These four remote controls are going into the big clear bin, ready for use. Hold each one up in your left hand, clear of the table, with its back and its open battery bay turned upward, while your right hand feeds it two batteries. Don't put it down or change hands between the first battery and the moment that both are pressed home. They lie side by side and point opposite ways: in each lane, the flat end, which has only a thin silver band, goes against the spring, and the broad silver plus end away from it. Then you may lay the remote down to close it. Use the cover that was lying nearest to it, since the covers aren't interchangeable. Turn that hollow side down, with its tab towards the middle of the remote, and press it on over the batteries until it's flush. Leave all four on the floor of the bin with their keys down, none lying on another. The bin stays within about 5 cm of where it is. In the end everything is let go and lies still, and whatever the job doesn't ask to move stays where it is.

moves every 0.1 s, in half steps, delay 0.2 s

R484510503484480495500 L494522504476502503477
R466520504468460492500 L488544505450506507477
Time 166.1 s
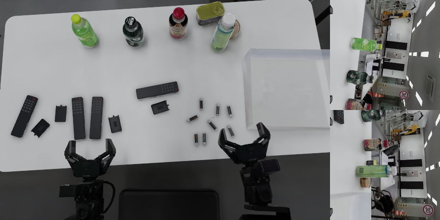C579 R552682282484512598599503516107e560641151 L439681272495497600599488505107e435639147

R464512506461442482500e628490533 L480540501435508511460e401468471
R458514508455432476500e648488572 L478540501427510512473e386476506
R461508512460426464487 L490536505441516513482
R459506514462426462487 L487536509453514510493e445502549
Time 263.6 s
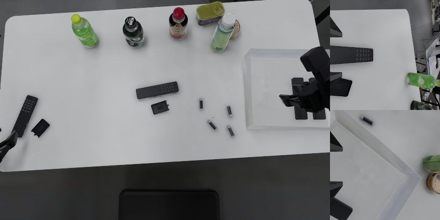C579 R588679301476593527575501566046e615600211 L365697275525553581596500471054e376605178

R432500500493412482495
R434500501497414480494
R434498503499414480500
R434498501501414482494e460502540
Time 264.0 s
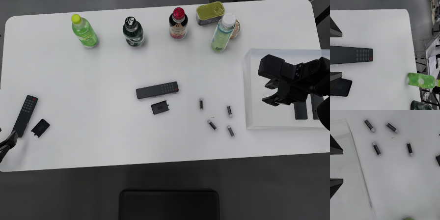C579 R570679300479598503511500599036e609597222 L365697275525553581596500471054e376605178

R434498503505414482495e456504538
R432502500507414482493
R430500502509414484500
R430506504513414487494
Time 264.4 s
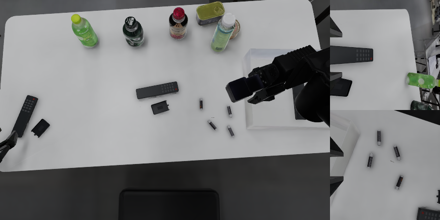C579 R558679300491600496455500589030e601596230 L365697275525553581596500471054e376605178

R428512506515414487500
R428528502517416489500
R428540502516418493500
R442554497512434495500
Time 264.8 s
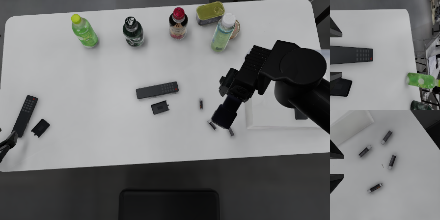C579 R543682300501600504410499544024e591595238 L365697275525553581596500471054e376605178

R452560500510450499500e445522513
R464564498504476498500e448532505
R464568492
R478542495
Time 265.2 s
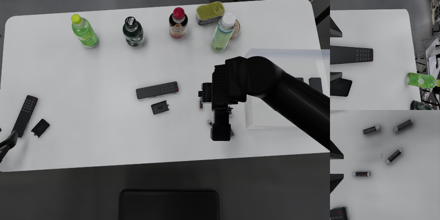C579 R531693301500599514400500501023e579597242 L365697275525553581596500471054e376605178

R494516496
hold
hold
hold
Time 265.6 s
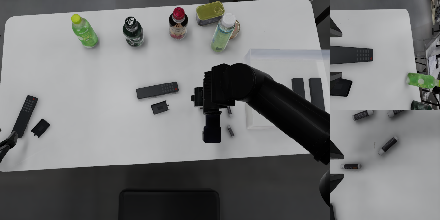C579 R528700300500599514400500501023e573601242 L365697275525553581596500471054e376606179

hold
R500524500 L503520510
R500546500 L507540520
R502548496 L513546523
R502538496 L513542523
R502526496 L509532518
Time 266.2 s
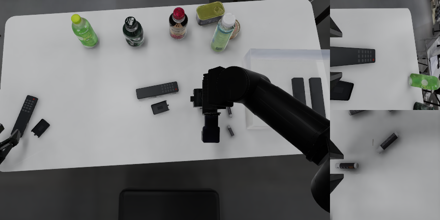C579 R527706300500599514400500501023e569603242 L366702278525553581596501471054e380612181

R500520496 L509526516
R500512498500498500491 L507518512
R500504496500498500491 L508514508
R502502496498500500480 L506508504500500498468
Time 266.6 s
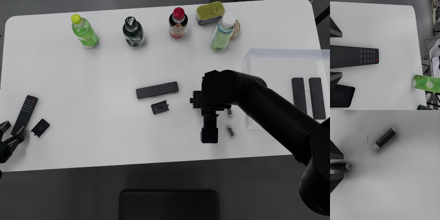C579 R527710300500599514400500501022e566605242 L366707280524553581596501471054e385618185

R504502498498500500484 L506506500500500498468
R502500498500500500491 L504504498498500500479
R502500498500500498491 L504504498498500500485
R504502500500500498491 L502504496500500500485
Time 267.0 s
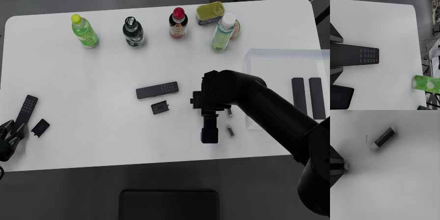C579 R527710300499599514400499500010e565605242 L367708282524553582596500471038e387620187

L502504496500500500485
L504504496
L504504498
hold
